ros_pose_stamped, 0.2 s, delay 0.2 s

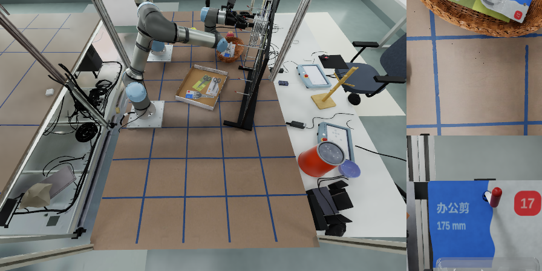R 739 -60 483, 96 -28 -1, -28 -96 0, 82. L 469 371 354, 0 0 -100, 0 -100 0, 87. Camera 433 -1113 997, -1 48 -87, 100 -1 -1
right_pose: {position: {x: 0.7392, y: -0.0598, z: 0.4826}, orientation: {x: 0.702, y: -0.100, z: 0.699, w: 0.096}}
right_gripper: {position: 0.0820}
left_pose: {position: {x: 0.4688, y: 0.3707, z: 0.3537}, orientation: {x: 1.000, y: 0.000, z: 0.000, w: 0.002}}
left_gripper: {position: 0.0875}

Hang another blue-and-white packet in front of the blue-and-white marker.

right_pose: {position: {x: 0.7433, y: -0.0609, z: 0.4827}, orientation: {x: 0.702, y: -0.100, z: 0.699, w: 0.096}}
right_gripper: {position: 0.0413}
left_pose: {position: {x: 0.4687, y: 0.3709, z: 0.3537}, orientation: {x: 1.000, y: 0.000, z: -0.001, w: 0.002}}
